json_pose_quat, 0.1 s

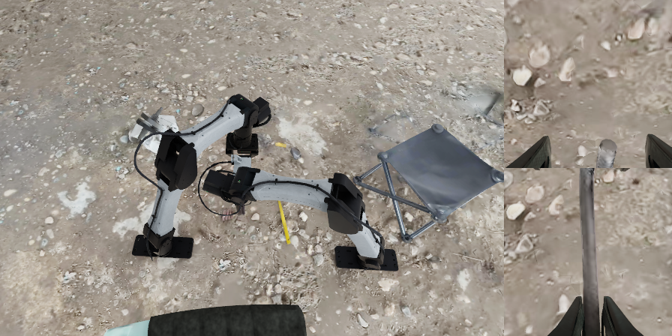R 204 82 116, 57 2 -82, 6 -100 1, 14. L 317 94 111, -3 7 -100, 7 -100 -7, 63. Camera -180 25 936, 48 3 -88, 6 -100 0
{"right": {"position": [0.204, 0.082, 0.116], "rotation": [0.002, -0.954, -0.030, -0.298], "gripper": 0.014}, "left": {"position": [0.317, 0.094, 0.111], "rotation": [0.033, -0.999, -0.033, 0.012], "gripper": 0.063}}

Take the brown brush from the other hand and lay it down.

{"right": {"gripper": 0.000}, "left": {"position": [0.304, 0.084, 0.116], "rotation": [0.008, -0.999, -0.036, 0.009], "gripper": 0.062}}
